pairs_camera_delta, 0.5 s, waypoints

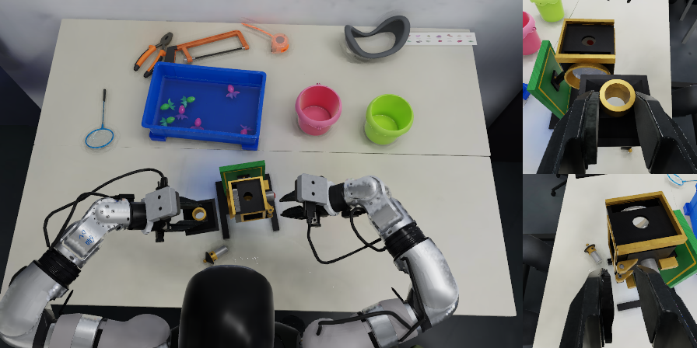R 47 64 855, -84 20 51, -1 -94 34, 24. L -122 77 836, 84 3 54, 17 93 -32, 26. Camera 1079, 1 -35 -94

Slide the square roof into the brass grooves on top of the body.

R: position x=+0 y=+0 z=+0 rotation rx=+0.0 ry=+0.0 rz=-0.1 grip=+1 | L: position x=+78 y=+6 z=-28 rotation rx=-0.2 ry=+3.8 rz=+8.8 grip=-26
